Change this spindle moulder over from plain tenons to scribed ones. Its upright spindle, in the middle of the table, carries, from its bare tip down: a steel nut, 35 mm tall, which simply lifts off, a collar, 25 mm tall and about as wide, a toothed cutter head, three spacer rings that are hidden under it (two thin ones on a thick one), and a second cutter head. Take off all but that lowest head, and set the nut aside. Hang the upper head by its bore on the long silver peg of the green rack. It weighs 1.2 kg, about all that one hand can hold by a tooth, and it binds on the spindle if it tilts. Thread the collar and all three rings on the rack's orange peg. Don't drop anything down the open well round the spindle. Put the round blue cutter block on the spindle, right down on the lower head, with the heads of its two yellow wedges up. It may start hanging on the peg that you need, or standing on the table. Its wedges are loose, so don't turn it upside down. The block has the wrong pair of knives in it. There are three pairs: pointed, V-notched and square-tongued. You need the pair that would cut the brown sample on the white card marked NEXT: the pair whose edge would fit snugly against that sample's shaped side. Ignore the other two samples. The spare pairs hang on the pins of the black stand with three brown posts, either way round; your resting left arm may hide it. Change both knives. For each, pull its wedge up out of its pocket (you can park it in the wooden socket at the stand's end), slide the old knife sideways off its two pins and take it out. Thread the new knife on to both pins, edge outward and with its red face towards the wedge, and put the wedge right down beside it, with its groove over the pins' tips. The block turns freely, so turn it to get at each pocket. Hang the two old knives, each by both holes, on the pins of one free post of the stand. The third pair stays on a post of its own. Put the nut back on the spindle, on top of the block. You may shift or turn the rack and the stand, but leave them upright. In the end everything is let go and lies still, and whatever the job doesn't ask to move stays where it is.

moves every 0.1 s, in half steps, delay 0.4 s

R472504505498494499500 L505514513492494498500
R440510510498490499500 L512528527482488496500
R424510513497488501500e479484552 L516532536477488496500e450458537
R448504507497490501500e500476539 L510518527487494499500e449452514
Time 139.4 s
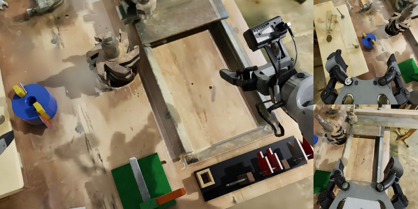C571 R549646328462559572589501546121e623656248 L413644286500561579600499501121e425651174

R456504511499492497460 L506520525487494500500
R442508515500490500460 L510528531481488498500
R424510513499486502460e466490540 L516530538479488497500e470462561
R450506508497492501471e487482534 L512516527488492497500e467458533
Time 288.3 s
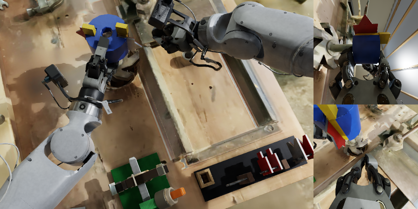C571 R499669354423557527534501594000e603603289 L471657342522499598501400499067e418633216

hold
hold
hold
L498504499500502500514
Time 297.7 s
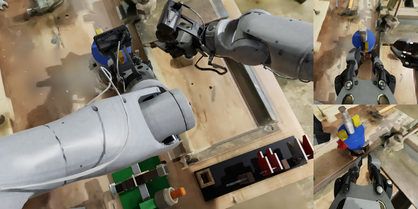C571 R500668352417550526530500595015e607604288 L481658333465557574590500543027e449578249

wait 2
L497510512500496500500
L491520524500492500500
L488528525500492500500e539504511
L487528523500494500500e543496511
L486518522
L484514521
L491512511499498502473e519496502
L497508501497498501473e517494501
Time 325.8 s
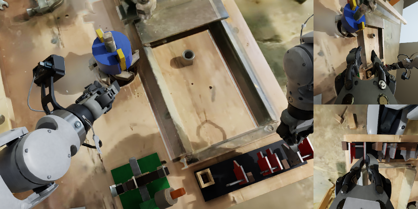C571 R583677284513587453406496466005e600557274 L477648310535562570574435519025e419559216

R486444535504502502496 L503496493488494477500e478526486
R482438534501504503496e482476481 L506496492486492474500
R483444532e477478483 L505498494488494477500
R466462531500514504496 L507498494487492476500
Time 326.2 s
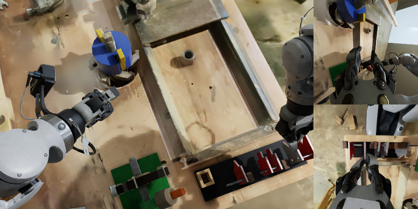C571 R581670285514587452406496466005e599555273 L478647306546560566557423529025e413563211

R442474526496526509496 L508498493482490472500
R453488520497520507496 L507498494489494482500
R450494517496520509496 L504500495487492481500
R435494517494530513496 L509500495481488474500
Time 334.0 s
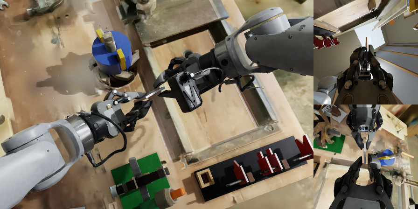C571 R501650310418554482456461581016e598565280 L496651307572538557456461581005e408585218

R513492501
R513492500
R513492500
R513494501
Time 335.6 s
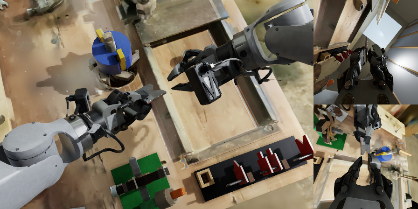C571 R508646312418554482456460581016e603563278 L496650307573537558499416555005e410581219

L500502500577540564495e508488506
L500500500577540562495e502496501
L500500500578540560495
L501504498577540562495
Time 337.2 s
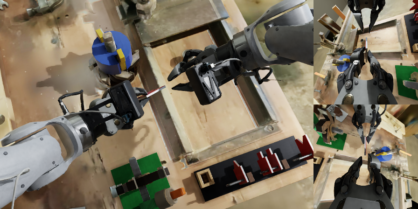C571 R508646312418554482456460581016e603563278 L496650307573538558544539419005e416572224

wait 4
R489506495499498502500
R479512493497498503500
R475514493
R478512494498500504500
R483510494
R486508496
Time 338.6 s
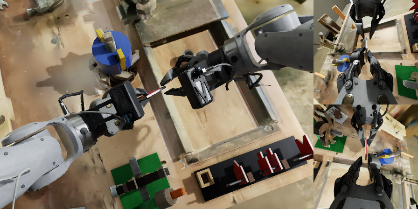C571 R504649310416551480457461581016e600565280 L496650307573538558544539419005e416572224

R491502500502498501484
R496500500502500501484
R497500501500500500493
hold
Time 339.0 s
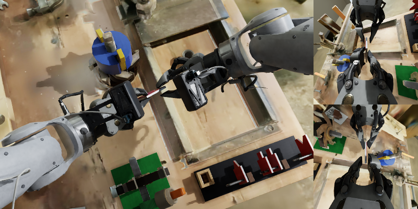C571 R502650309416551480457461581016e599566281 L496650307573538558544539419005e416572224

hold
hold
hold
hold
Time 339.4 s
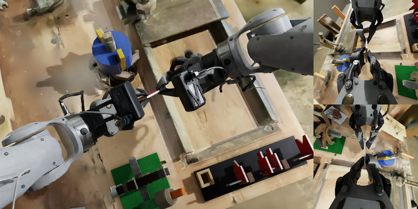C571 R501650310416551480457461581005e598566281 L496650307573538557544539419005e416572224

hold
hold
L500500500500500500514
L502500501500500500513
L502500501500500500511
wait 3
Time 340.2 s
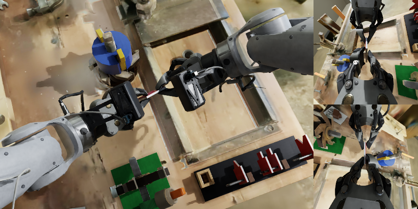C571 R501650310416551480457461581005e598566281 L496650307573538557544539419011e416572224

hold
L477488487498494499500
L456474476497490497500
R503510521493512501496 L461478493496478494500
R506520545487524500496 L477492516494468493500
R512528556485530500496 L490500522493466492500
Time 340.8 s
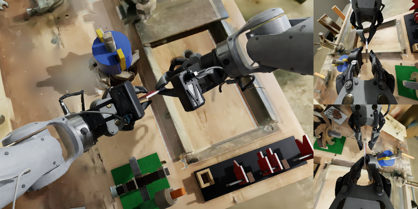C571 R501650310417551480456461581005e598567281 L495650307572538558544539419017e416571223

R512528556485530500496 L494502523493466490500e489526499
R512528556484528501496 L496504523492466490500e491530505
R512528556484528501496 L497506521492466490500
R512528556483530499496 L499506522493468490500
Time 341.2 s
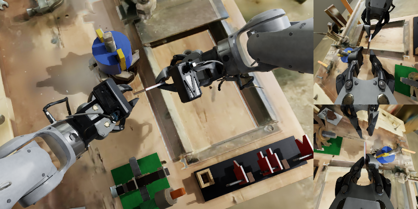C571 R501652315414550486466466588005e598569282 L488647308562537569560535428017e413571218

R510528555483530499496 L502508521492468490500
R510526555484528501496 L502510521492468490500
R511526553484528501496 L504508520493468490500
R511528553485528500496 L504510520493466492500
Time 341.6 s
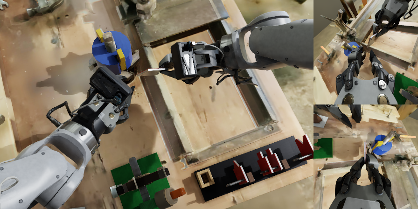C571 R503657326412548498486477596005e598573284 L485648314544537582579527445017e412575219

R510526555485528500496 L504510520492466490500
R508526554484528501496e502532510 L504510520492468490500e517544534
R506526553484528501496e500532509 L503512521493468490500
R505516533491518500496 L505512522493466490500
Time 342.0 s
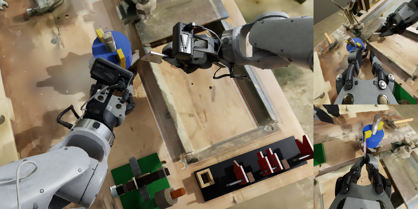C571 R505662338413548511506489599005e598578286 L484650319524540589592520466017e414580225

R504506511 L505512522493466490500
L504508524494468493505
L496504527495466496505
L499502526496466494505
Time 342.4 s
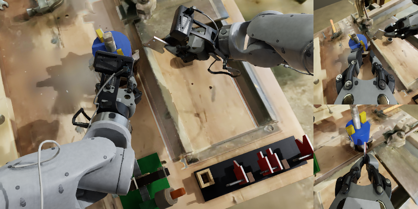C571 R506667347416550521524500597005e597583288 L483652322506543590598514487017e418587231

L499504526496466494500e575476534
L501500518499480497500e554474520
L503496517499484497500
L495502515497478497500
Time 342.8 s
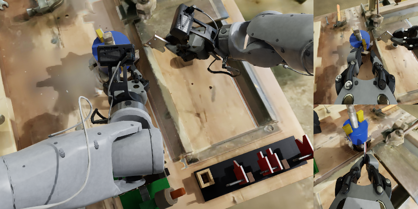C571 R507668349417550523527500596005e597583288 L483655327484550585599505515022e433580243

L501504516498480495500
L503504508497490497500e536482508
L500502509499488497500e541476508
L496496514498484499500
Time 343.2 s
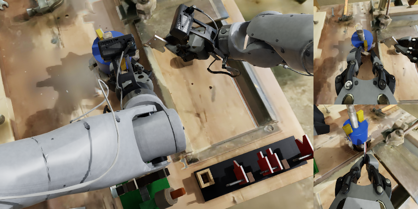C571 R507668349417550523527500596005e597583288 L482656330471553580595503532024e444577247

L497498516499482497500
L498502514499482497500
L501504507499490497500e533486504
L503500503e524480500
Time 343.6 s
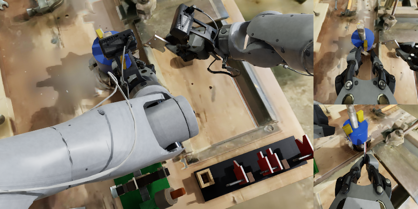C571 R507668349417550523527500596005e597583288 L483658332464556575590501543024e451577249

L497492503
L497496503
L499496502
hold
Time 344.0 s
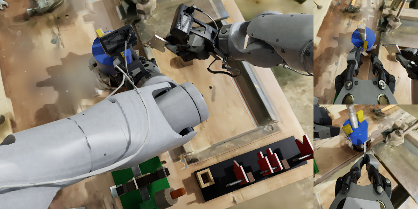C571 R507668349417550523527500596005e597583288 L483659333459558570586500551024e456577251

hold
hold
hold
hold
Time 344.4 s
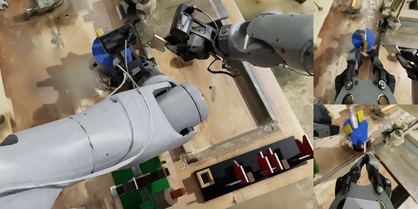C571 R507668349417550523527500596005e597583288 L483658334458558570586500551024e457576251

L493510510
L486520522
L482526525e524500505
L486526522e533494504
L486514522
L484512521
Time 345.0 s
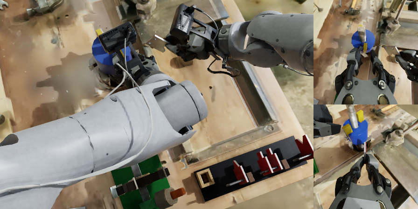C571 R507668349417550523527500596005e597583288 L482659335459557571586500551024e457576251

L491510509499500502476e517498501
L497508501499500502476e515494500
L502500501500502500487
L502500501500500500488
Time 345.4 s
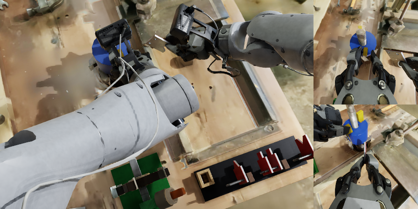C571 R507668349417550523527500596005e597583288 L479663340458557571586500551024e461576252

L502500501500500500488
hold
hold
hold
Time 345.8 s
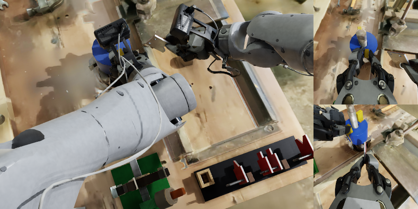C571 R507668349417550523527500596005e597583288 L478664340458557571586500551013e463576252

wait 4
L500490500
L500480500
L502466501
L502458501e517456486
L499454502e523450484
L499450502
L497452501
L497454501
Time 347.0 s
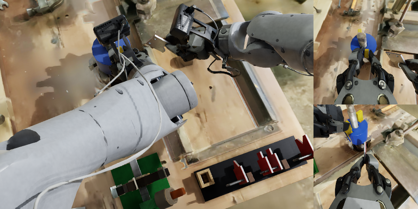C571 R507668349417550523527500596005e597583288 L478660340458558570586500551013e463573251

L496450498503502499490e508456477
L494450493503504499490e508448473
R495504482494512493496 L480464467505518502490
R488508464489526486496 L473480444508532502490
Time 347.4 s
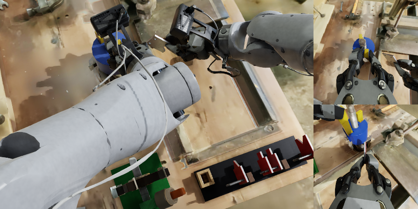C571 R507668349417550523527500596005e597583288 L479652340458557570586500551013e466565248

R478504448488528483496 L462496430505536502490
R471502447488528483496 L464498431505536502490
R467502447488528483496 L461508436508536502490
R464502448486528483496 L460516442508536502490
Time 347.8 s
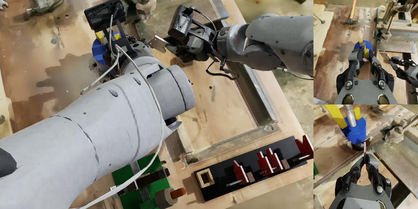C571 R507669348421554528534501594005e597581287 L479644337467555577591498541013e463556242

R461502451487526485496 L456532447506534501490
R459502455487526485496 L457540454506534501490e440516486
R459504455488528483496 L453554459506534501490e443532496
R454502457488528483496 L454564461506532501490
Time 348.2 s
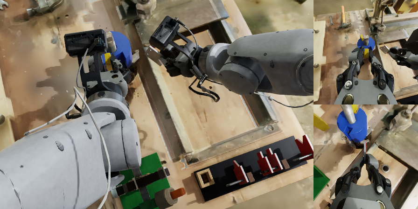C571 R503670339436566540556504583005e593574285 L474644325490549587599497513013e450550234

R455502460489524486496 L454562466504530502490
R460502468490520489496e452512500 L460550473504524502490
R469502477491518491496e461512500 L463538481504518502490
R478502486495510498496 L477526487502510501490e478522501
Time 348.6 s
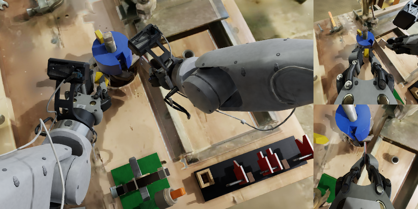C571 R497671332455577546574503568005e584571285 L468652317516543589599497484013e440553231

R482504496498504499496 L480520491502508501490e478520499
R486510502499504497496 L484518491503510499490
R486510502497504497496 L481520489503508499490
R487508499 L483518490502506501490
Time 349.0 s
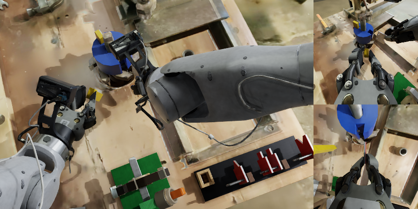C571 R491671326468583546583501556005e575573284 L462660312531540586594499467013e435559234

R488506501498504499496 L486514492500506500490
R489506499 L487512494500506500490
R489506499e477496492 L487510494502504501490
R491506500499502497496e477496492 L487512494502504501490
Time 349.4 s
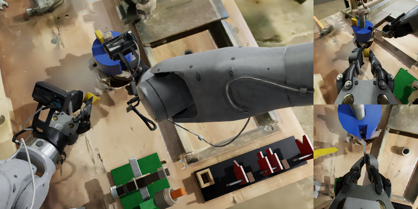C571 R489672327470584546584501554005e571574284 L460663310538538584591500459013e432563234

R494504504 L489510495500504500490
R495502502 L490506498
R496504498 L494502499
L495502498
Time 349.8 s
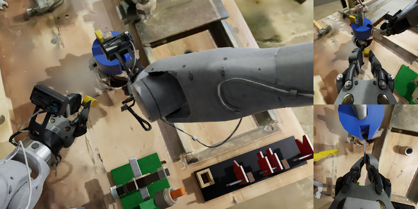C571 R487673326472585545586501552005e568574284 L459665309542538583589500455013e431565235

L495502498
L496502498
hold
hold
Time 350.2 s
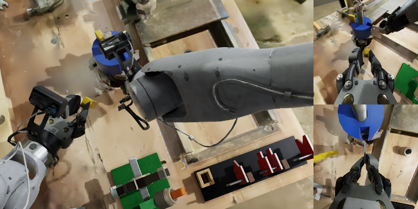C571 R487673327473585546586500551005e567574283 L458666309543538582588501453013e431566235

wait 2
R502500510500494500496
R505500518500486500496
R500500529500490500496
R494496532
R491498520
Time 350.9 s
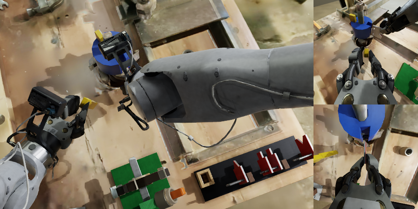C571 R486674327472585545585500552005e567574283 L458667309543538582589500454013e431566235

R491502511
R490502513
R492500512
R494502504
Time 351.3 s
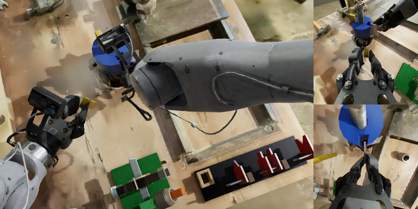C571 R485673331470585544582501557005e566575283 L458667309543538582589500454013e431566235

R495502498
R494502495
R494500495
R490500493500502500496
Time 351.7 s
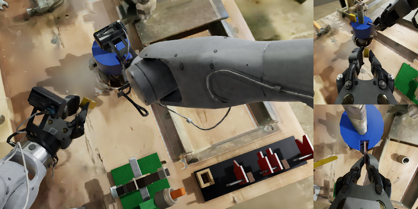C571 R484673334469585544582501557005e564576283 L458667309543538582589500454013e431566235

R490500493500504500496
R489500491500504500496
R489500491499504502496
R490500493
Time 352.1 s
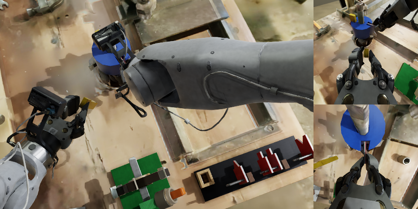C571 R483674333470585544583500556005e564576283 L458667309543538582589500454013e431566235

R494500495
R495500496
R497500497
R497500497
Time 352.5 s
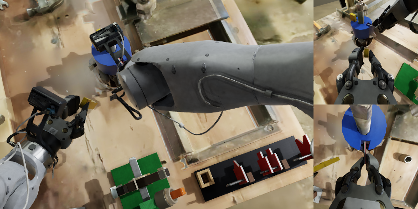C571 R482674332472585545584500554005e562577283 L458667309543538582589500454013e431566235

R497500497
R496500498
hold
hold
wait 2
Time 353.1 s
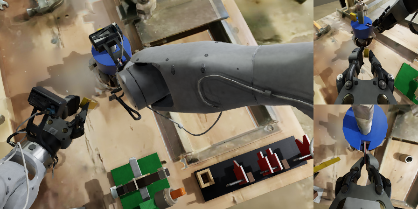C571 R481674332471585545584500554005e562577283 L458667309543538582589500454013e431566235

R497500497500512500496
R495500496500524500496
R493502497501526498496
R495502498500526500496
R496502500500516500496
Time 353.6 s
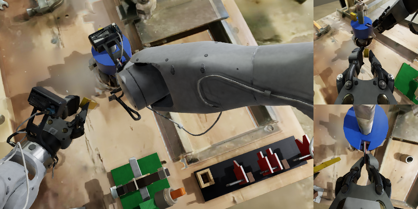C571 R481674332472585545585501552005e561577283 L458667309543538582589500454013e431566235

Re488496492
Re492492494
R503498503
R505498504
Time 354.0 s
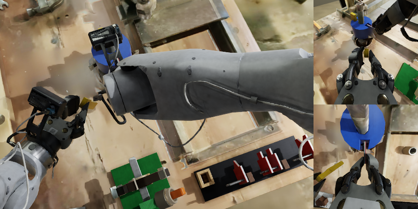C571 R480674331480585549593501537005e558580282 L458667309543538582589500454013e431566235

R505498504
R503498503
R503500503
hold
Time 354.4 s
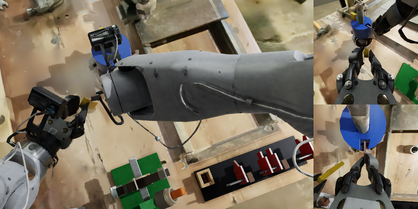C571 R479674331481585549593501536005e557580281 L458667309543538582589500454013e431566235

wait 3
R498498499500506500496
R494498499498512499496
R488500497497508501496
R487502494
R490504493e479486484
R490502493e477484483
R490498498501500498496
R489500495500504500496
